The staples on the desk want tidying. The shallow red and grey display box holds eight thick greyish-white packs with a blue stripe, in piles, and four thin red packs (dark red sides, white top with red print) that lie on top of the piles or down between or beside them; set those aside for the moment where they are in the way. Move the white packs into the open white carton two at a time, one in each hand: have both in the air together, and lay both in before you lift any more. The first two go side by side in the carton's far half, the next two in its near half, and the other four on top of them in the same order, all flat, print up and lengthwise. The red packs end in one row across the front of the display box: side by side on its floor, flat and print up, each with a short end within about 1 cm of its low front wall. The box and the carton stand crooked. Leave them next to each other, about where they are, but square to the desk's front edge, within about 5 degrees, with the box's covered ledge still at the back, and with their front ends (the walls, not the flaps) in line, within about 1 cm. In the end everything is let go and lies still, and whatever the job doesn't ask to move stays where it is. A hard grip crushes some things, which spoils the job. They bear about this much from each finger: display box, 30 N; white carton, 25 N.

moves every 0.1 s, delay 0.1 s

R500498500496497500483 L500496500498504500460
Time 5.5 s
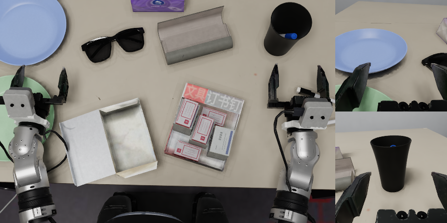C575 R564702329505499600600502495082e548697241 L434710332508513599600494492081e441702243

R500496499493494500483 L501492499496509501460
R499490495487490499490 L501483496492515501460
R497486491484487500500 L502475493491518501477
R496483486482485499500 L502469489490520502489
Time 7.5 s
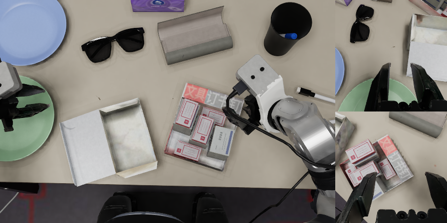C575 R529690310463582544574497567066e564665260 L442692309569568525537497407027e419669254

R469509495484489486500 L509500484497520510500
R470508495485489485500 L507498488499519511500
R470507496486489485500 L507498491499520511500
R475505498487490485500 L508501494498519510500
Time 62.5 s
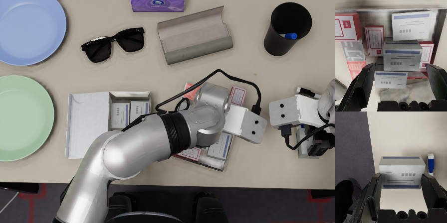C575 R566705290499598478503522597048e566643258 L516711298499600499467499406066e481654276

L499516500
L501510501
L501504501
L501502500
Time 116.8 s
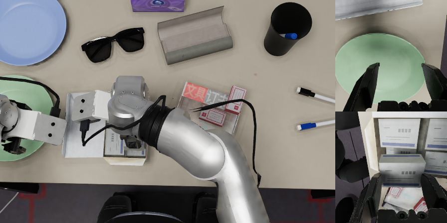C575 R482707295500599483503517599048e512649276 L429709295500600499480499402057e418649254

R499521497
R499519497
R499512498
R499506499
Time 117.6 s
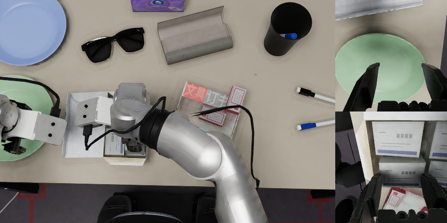C575 R482713294500599484503516599049e511652276 L429709295500600499480499402057e418649254

R500502498499500500506
hold
hold
hold
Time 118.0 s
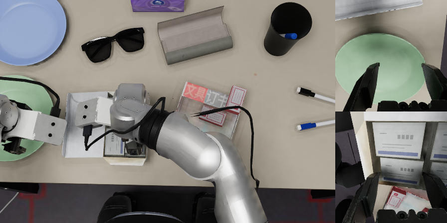C575 R482714294500599483503517599058e511653276 L429709295500600499480499402057e418649254

R500494501
R500489502
R502487501500501500469
R505489501501502500469
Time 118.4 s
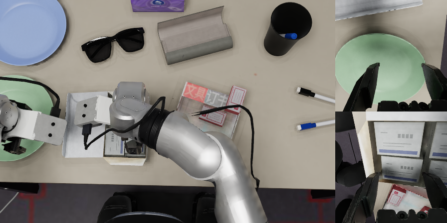C575 R482712294500599483503517599045e513651277 L429709295500600499480499402057e418649254

R518493495503505500481
R529495490504508501500
R526497487503507500500
R524498482503506500500
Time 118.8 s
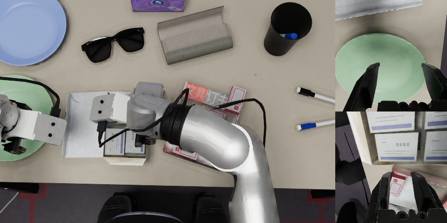C575 R491710294499599488512512599027e521649279 L429709295500600499480499402057e418649254

R527498484504507500500
R535496484505509500500
R532496484505507500500
R527495486505505501500e533504495
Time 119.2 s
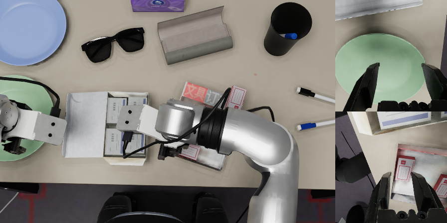C575 R502711289500600493523507597027e535653279 L429709295500600499480499402057e418649254

R522495488504504501500e528494494
R517497488502504501500
R510499489
R507503492500501501500
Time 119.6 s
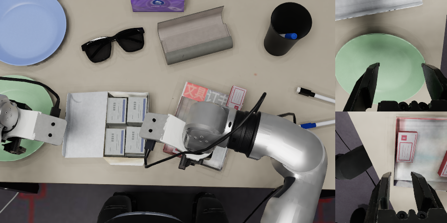C575 R511711286501600499530501595027e545653277 L429709295500600499480499402057e418649254

R504506493501501501500e507493497
R504507495e506491497
R503507495
R503508495499501501500
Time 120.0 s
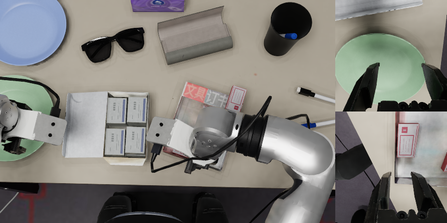C575 R514712284501600500532499595027e547651276 L429709295500600499480499402057e418649254

R503506497
R503506497e503496498
R502504498501500501500e502494499
R500502498
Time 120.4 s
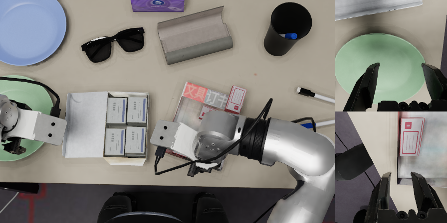C575 R516715283501600500533500594027e549651275 L429709295500600499480499402057e418649254

R498500498
R498499499
R497498499
R497499499
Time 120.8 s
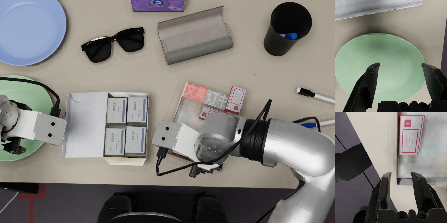C575 R516715283501600501533499594027e549650275 L429709295500600499480499402057e418649254

R498499499
R498499499
R498499499
hold
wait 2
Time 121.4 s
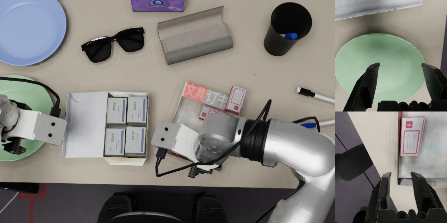C575 R516715283500600500533500594027e549651275 L429709295500600499480499402057e418649254

hold
R500506498
R499511497500498500500
R500521497
R502528500
R502522501
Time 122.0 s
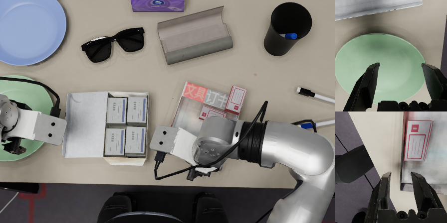C575 R515719282499600500531501595027e549653275 L429709295500600499480499402057e418649254

R502513503
R503506502501501499474
R503505500500501499474
R503503500500500499487
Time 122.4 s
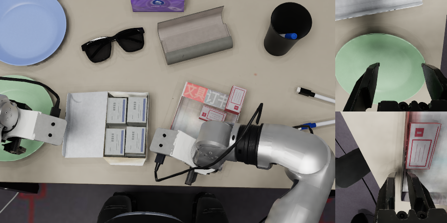C575 R514723282499600500531500595008e548656275 L429709295500600499480499402057e418649254

R503503499
R503503499
R503503500
R503503500
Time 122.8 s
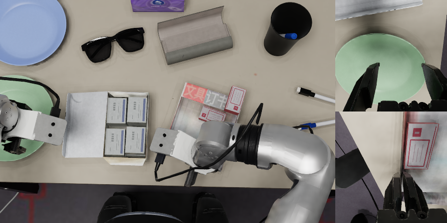C575 R515723282499600501531500595002e548656275 L429709295500600499480499402057e418649254

R502503499
R503503499
R503503499
R504503499499497499499
R506503500499495499499
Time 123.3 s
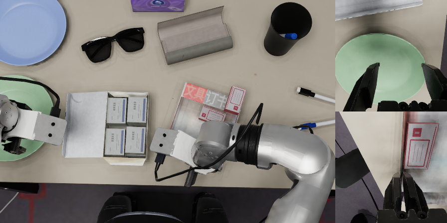C575 R515723282499600500531500595002e548656275 L429709295500600499480499402057e418649254

R509503501500491498499
R511503501501489498499
R513503501501487498499
R514503501500487498499
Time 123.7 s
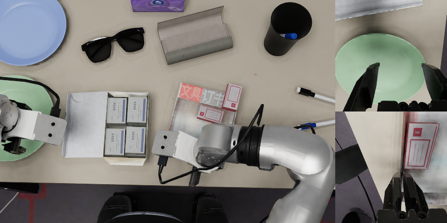C575 R516723283498600500521500598002e549655275 L429709295500600499480499402057e418649254

R514503501500487498499
R513503501500487498499
R512503501500488498499
R512503501500489498499
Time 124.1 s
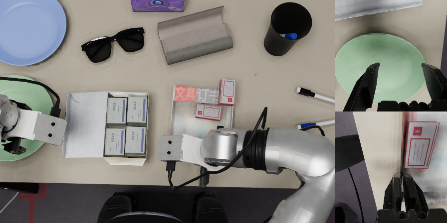C575 R519723283498600500507500600002e551653274 L429709295500600499480499402057e418649254

R510503500500492498499
R509503499500495498499
R507503499500498498499
R506503499
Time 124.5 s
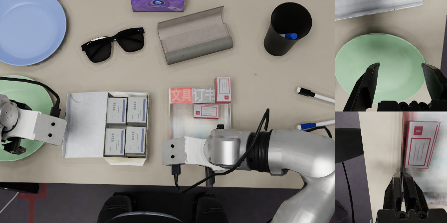C575 R520723283498600500498500600002e551651274 L429709295500600499480499402057e418649254

R506503499500500498519
R506503499500500498519
R505502499500500498513
R502500500
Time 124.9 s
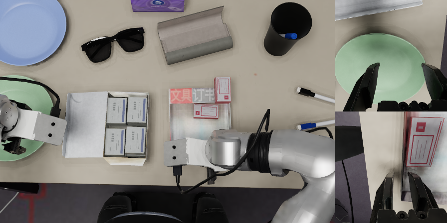C575 R521724283499600500497500600019e552651274 L429709295500600499480499402057e418649254

R502500500
hold
hold
hold
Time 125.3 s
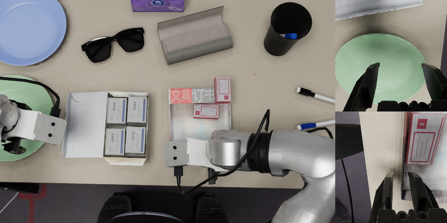C575 R522724283500600500497500600020e552650273 L429709295500600499480499402057e418649254

R499499500
R499482500
R499466501
R498458499499497501540
R497462497498494501540
R497477497498488500532
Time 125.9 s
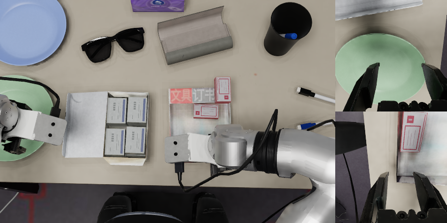C575 R522713284500600501495499600043e553644272 L429709295500600499480499402057e418649254

R495490500499482500513
R495499501499478500500e499500500
R495501502500477500500e499501501
R495500503501477500500
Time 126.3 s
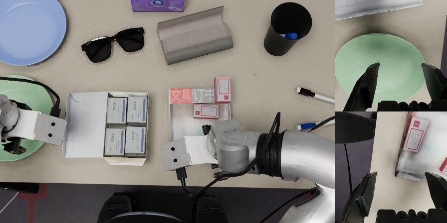C575 R520709284500600499475500597065e553640271 L429709295500600499480499402057e418649254

R495500503501477500500
R495500502500476500500
R494500502500476500500
R495500503500476500500
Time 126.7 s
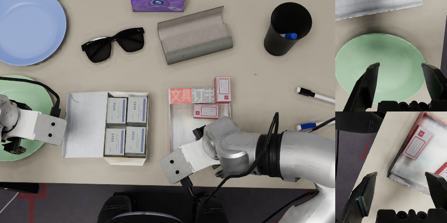C575 R518709284499600499450500587065e552639271 L429709295500600499480499402057e418649254

R495500504500477500500
R495500504500477499500
R495500504501477499500
R495500504501477500500
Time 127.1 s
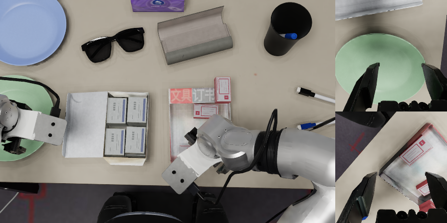C575 R517709284499600499428500570065e552639271 L429709295500600499480499402057e418649254

R496500504501477500500
R495500504500477500500
R496499504500477499500
R496499504500477500500
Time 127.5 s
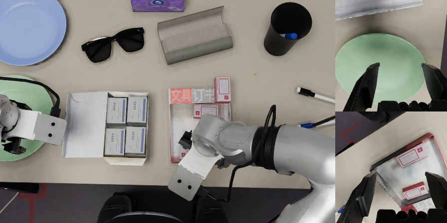C575 R515709285499600499412500547065e550639272 L429709295500600499480499402057e418649254

R496499504501477500500
R495500504501477500500
R495500503500477499500
R495501504500478499500e496507504
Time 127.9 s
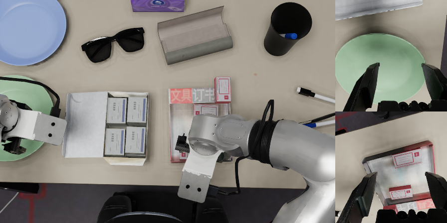C575 R513709286499600499402500521065e549640273 L429709295500600499480499402057e418649254

R496502504500479500500e496508504
R496509504501486501500
R496513504501491501500
R497516502501496501500
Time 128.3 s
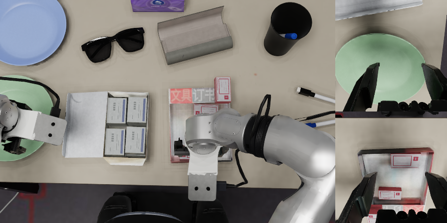C575 R513712286500600498400500500065e548642274 L429709295500600499480499402057e418649254

R499513503
R500510502
R499509503
R499509502
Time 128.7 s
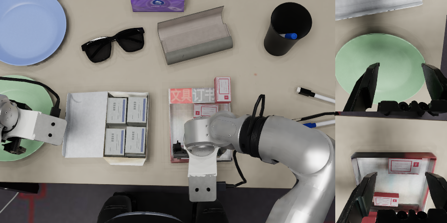C575 R512716286500600499400500496065e547645275 L429709295500600499480499402057e418649254

R500509502
R500509502
R500507502
R499504502
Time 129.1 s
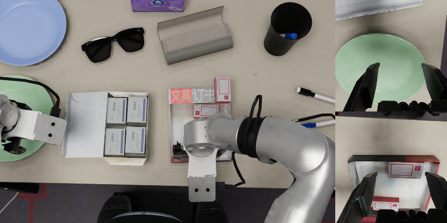C575 R512719286500600499400500496065e546647276 L429709295500600499480499402057e418649254

R499502502
hold
hold
hold
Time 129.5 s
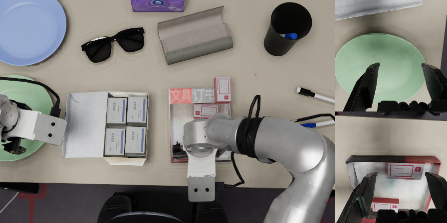C575 R512720286500600499400500496065e546647276 L429709295500600499480499402057e418649254

hold
hold
hold
hold
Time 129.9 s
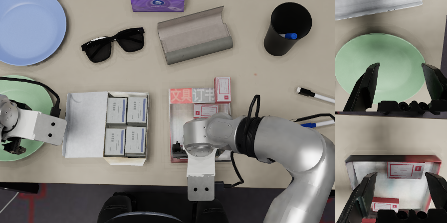C575 R512720287500600499400500497065e545648276 L429709295500600499480499402057e418649254

R496505502500502500500
R492510504500504500500
R494513504500504500500
R497512503
R500507502
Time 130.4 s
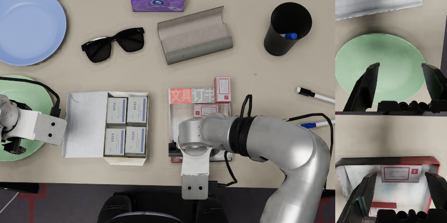C575 R510723287500600499400500500065e544650277 L429709295500600499480499402057e418649254

R500503501
hold
hold
R500500500500499500473
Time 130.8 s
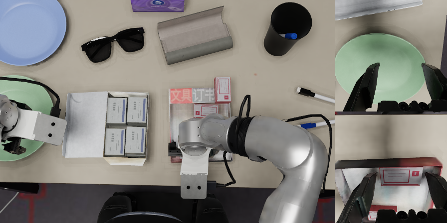C575 R510725288500600499400500501065e543651277 L429709295500600499480499402057e418649254

R500500500500499500473
R500500500500499500484
R500500500500500500486
R500500500500500500486
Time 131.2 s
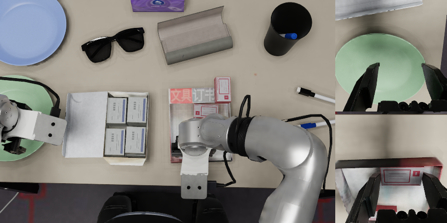C575 R510725288500600499400500501053e543651277 L429709295500600499480499402057e418649254

R500500500500500500486
R500499500
R500498500
R500484500
R500470500
R499457499
R497453497498501500490
R497465497498507499490
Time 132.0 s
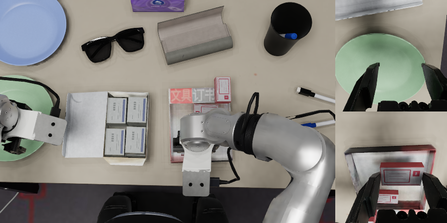C575 R511714289501600501400501501053e545645276 L429709295500600499480499402057e418649254

R496480496498512499490
R496492498499519498490
R496495501500522498490
R495497502499524497490e497504502
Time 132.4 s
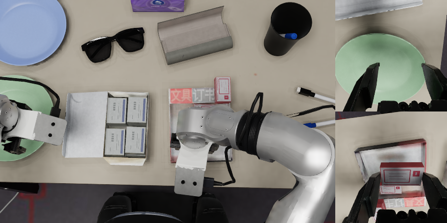C575 R510708288503600499401503516053e545641275 L429709295500600499480499402057e418649254

R495497502499524497490e496505503
R495497502499524497490
R496497504499524497490
R496498503498524497490
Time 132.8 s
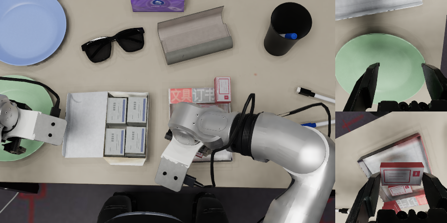C575 R509708289507600496409508541053e543642276 L429709295500600499480499402057e418649254

R495498504498525498490
R496498503498525498490
R496497503498525498490
R496497502498524498490
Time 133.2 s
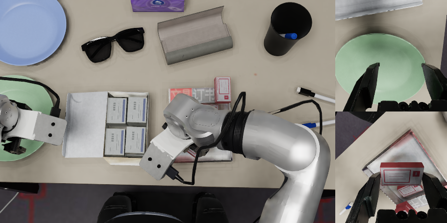C575 R508708290509599491424513564053e541643277 L429709295500600499480499402057e418649254

R495498502497524498490
R496498502497525498490
R496498503497525498490
R496497503497525498490
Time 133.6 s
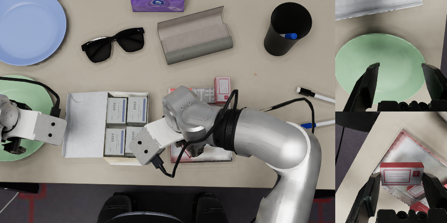C575 R507708291510599486445517582053e538644278 L429709295500600499480499402057e418649254

R495497502496524499490
R495497502496524500490
R495498502496525500490
R495499503497524500490
